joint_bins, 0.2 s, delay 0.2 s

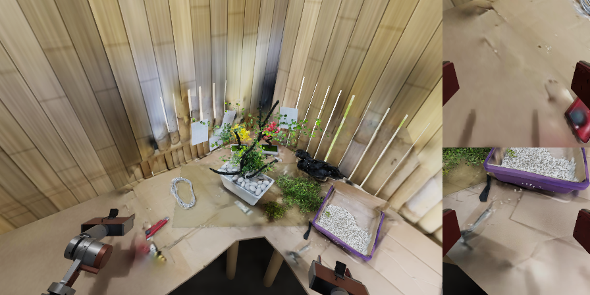R joints 69 -99 -88 -109 -35 41 36, 340 -383 149, 70 -37 -61, -47 -88 0, 84. L joints -81 -90 103 -101 15 46 -18, 550 422 114, 73 1 -68, 1 -100 0, 84. Torso joints 196. Base. Camera 60 1 930, 76 0 -65, 0 -100 0

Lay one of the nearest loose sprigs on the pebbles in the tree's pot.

128 128 128 128 128 128 128 255 128 128 128 128 128 128 128 255 128 136 128 129
